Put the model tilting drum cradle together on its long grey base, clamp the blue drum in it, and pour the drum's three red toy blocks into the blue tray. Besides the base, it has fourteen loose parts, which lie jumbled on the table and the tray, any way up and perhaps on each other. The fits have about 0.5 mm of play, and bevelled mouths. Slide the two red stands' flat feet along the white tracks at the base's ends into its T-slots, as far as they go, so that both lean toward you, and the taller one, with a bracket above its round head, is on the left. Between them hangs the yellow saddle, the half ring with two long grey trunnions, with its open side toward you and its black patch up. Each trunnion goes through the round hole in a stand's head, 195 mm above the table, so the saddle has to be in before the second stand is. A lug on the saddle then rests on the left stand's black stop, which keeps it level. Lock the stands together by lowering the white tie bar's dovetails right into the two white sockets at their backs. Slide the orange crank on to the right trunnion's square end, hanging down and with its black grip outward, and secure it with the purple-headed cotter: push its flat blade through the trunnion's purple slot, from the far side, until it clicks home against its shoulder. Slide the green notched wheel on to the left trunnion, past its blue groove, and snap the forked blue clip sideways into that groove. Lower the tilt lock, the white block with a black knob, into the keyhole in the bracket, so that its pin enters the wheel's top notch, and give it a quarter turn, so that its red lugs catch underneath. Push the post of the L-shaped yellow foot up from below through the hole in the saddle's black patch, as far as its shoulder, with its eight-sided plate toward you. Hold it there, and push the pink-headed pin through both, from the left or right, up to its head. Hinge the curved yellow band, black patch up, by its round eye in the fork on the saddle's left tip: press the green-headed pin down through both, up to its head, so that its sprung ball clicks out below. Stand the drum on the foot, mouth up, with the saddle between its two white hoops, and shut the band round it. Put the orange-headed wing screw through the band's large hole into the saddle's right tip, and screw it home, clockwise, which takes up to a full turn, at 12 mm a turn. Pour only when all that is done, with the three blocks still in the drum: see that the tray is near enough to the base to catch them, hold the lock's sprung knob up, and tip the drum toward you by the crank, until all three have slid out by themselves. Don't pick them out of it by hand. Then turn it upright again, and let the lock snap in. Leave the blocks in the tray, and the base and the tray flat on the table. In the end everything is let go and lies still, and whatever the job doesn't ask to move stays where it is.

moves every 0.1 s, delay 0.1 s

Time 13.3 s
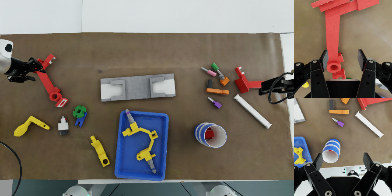C583 R601624268497600491599502487088e605576158 L370686300511599501582490557060e390593185

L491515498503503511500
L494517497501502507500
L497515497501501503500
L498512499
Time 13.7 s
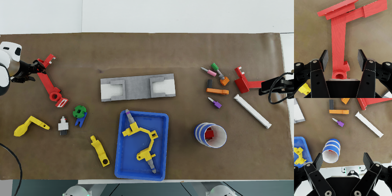C583 R601624268497600491599502487088e605576158 L367691300499600503584499555060e392592185

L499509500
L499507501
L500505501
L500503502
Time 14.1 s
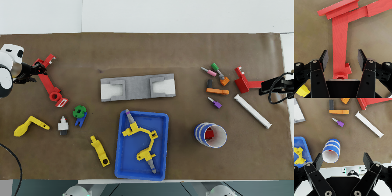C583 R601624268497600491599502487088e605576158 L367693300499600504584499555060e392592185

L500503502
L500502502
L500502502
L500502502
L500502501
